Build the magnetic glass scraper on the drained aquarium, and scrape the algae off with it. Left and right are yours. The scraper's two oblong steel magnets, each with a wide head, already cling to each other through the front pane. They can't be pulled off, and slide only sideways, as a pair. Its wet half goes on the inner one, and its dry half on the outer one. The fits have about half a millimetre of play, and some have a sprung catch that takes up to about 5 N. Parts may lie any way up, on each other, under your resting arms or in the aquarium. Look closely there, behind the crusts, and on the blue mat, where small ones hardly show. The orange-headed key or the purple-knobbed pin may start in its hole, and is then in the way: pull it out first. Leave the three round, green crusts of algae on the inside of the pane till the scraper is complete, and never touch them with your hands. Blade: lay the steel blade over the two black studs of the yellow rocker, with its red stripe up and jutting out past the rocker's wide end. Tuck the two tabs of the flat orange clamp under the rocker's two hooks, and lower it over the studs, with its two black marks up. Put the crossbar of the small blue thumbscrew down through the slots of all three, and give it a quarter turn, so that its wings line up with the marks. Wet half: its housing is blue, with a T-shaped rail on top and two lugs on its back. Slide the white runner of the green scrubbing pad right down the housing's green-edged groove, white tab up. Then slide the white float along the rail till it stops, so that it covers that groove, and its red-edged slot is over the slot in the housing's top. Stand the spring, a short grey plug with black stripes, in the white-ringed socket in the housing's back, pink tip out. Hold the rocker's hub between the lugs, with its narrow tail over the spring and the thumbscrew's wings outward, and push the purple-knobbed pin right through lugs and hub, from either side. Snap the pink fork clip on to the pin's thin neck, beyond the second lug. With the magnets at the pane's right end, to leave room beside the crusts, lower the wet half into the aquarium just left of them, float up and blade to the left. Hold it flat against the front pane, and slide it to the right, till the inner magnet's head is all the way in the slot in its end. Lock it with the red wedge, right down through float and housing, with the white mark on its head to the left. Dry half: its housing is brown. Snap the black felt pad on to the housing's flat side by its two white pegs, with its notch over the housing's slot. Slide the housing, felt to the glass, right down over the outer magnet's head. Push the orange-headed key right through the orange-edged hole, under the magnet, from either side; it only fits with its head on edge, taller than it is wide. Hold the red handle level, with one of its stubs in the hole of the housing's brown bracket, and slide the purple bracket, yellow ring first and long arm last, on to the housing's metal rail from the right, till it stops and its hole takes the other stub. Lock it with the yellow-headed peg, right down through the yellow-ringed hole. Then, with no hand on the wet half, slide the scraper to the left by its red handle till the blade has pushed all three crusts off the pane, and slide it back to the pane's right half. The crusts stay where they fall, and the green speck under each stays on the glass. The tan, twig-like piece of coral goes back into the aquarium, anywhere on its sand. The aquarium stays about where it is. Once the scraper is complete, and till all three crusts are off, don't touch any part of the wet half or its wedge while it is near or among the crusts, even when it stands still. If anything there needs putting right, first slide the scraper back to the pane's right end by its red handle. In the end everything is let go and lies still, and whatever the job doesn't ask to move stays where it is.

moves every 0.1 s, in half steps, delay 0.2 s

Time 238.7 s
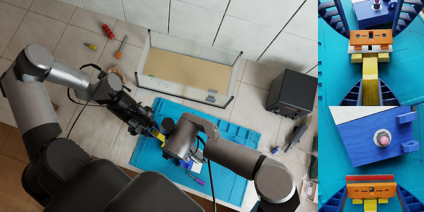C574 R513759285497600502444500417067e564658247 L498764295565562455443500418021e412668323

R498504501
R499508503
R498510504
R498510504
R496510505
R498508504498500501490
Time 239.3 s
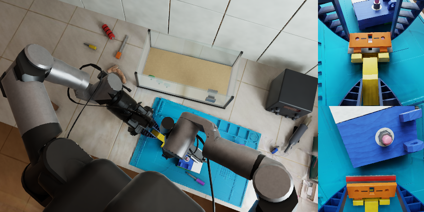C574 R513761286497600502444500417067e563659248 L498764295565562455443500418021e412668323

R495504503
R491500505
R493500504
hold
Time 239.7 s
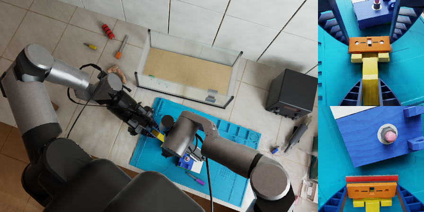C574 R512762287497600501444499417067e562660248 L498764295565562455443500418021e412668323

hold
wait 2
R499500498503500505490
R499500498506500510490
R502502499508500514490
